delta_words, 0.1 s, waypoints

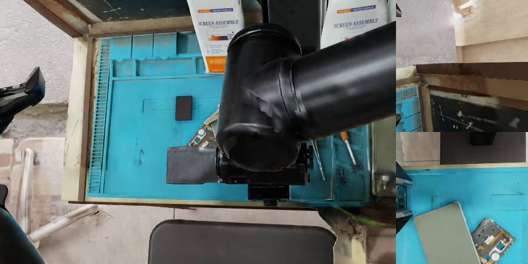R -45 709 66, 0 100 1, 3 -1 100, 33. L -423 577 229, 11 57 81, 99 1 -14, 107. Camera 726, -22 96 19, 97 23 0

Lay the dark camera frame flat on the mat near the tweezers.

R left 2 down 2 near 4 tipaway 0 open 8
